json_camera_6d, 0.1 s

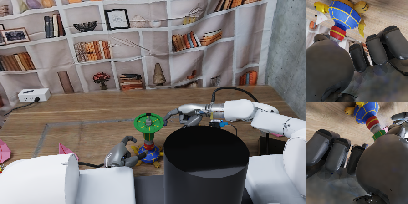R 72 110 972, -63 78 6, 44 42 -80, 64, tips -40 -136 230, -36 -209 230, -7 -148 128, 12 -151 122, 32 -151 116. L -53 181 970, 66 9 75, -64 -47 61, 59, tips -49 135 234, -49 205 233, -12 147 136, 10 150 133, 29 151 125. Camera 813, 0 -81 -59
{"right": {"position": [0.072, 0.110, 0.972], "rotation": [0.643, 0.475, 0.601, 0.437, 0.416, -0.797], "gripper": 0.064, "thumb": [-0.040, -0.136, 0.230], "index": [-0.036, -0.209, 0.230], "middle": [-0.007, -0.148, 0.128], "ring": [0.012, -0.151, 0.122], "little": [0.032, -0.151, 0.116]}, "left": {"position": [-0.053, 0.181, 0.970], "rotation": [-0.403, 0.880, 0.252, -0.636, -0.467, 0.614], "gripper": 0.059, "thumb": [-0.049, 0.135, 0.234], "index": [-0.049, 0.205, 0.233], "middle": [-0.012, 0.147, 0.136], "ring": [0.010, 0.150, 0.133], "little": [0.029, 0.151, 0.125]}}

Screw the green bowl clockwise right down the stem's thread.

{"right": {"position": [0.060, 0.098, 0.976], "rotation": [0.595, 0.601, 0.534, 0.388, 0.366, -0.846], "gripper": 0.066, "thumb": [-0.040, -0.137, 0.230], "index": [-0.036, -0.209, 0.230], "middle": [-0.007, -0.148, 0.128], "ring": [0.012, -0.151, 0.122], "little": [0.032, -0.151, 0.116]}, "left": {"position": [-0.053, 0.181, 0.970], "rotation": [-0.402, 0.880, 0.252, -0.636, -0.467, 0.614], "gripper": 0.062, "thumb": [-0.049, 0.135, 0.234], "index": [-0.049, 0.204, 0.233], "middle": [-0.012, 0.147, 0.136], "ring": [0.010, 0.149, 0.133], "little": [0.029, 0.151, 0.125]}}
